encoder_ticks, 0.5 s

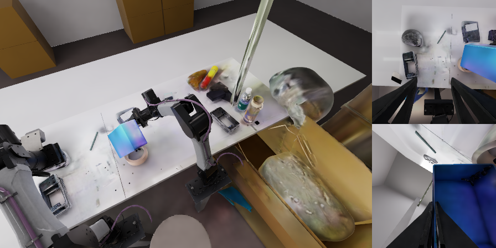R joints 11 109 67 -2 -67 106, 389 6 177, 9 96 -28, -86 -6 -51, 5. L joints 13 73 90 -80 7 11, 268 272 315, 48 -1 -88, 0 -100 1, 60. Camera -167 -14 873, 49 -28 -82, -50 -87 0
2179,3287,2809,2020,1289,3253,5,2198,2880,3077,1141,2124,2171,60

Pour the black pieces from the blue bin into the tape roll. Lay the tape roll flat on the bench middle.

2152,3368,2849,2036,1165,3291,0,2198,2880,3077,1141,2124,2171,60
